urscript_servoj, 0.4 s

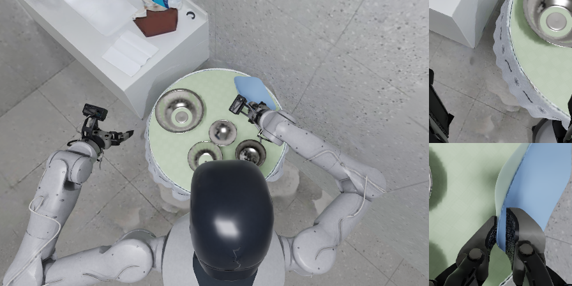R joints 0 -41 13 -108 -30 2 64, 531 -124 133, 63 27 -73, 73 -54 42, 7. L joints -27 15 2 -125 -5 3 -52, 418 374 232, 75 -23 -62, -29 -96 0, 120. Camera 43 14 1142, 32 1 -95, 0 -100 -1
servoj([0.0033, -0.7239, 0.2302, -1.8890, -0.5226, 0.0338, 1.1252]) # right
rq_move(239) # right
servoj([-0.4776, 0.2676, 0.0421, -2.1863, -0.0949, 0.0602, -0.9139]) # left
rq_move(2) # left

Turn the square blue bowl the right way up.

servoj([0.0205, -0.8139, 0.0874, -1.9268, -0.7930, 0.0105, 1.1624]) # right
rq_move(255) # right
rq_move(1) # left
